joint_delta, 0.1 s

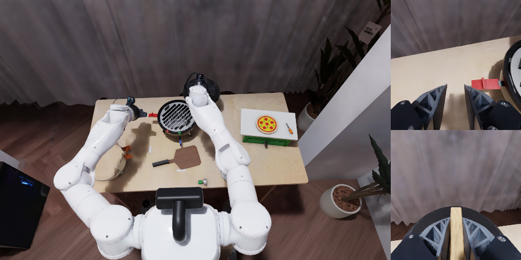R joints -25 -89 46 -42 58 31 -39, 762 -93 235, 86 -9 -50, -11 -99 0, 16. L joints 26 -43 -23 -76 -87 47 19, 634 248 161, 63 -13 -77, -21 -98 0, 23. Camera -100 -43 1224, 50 -1 -87, -3 -100 -1

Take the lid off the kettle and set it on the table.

R482535491535487458555484 L500500500500500500500501
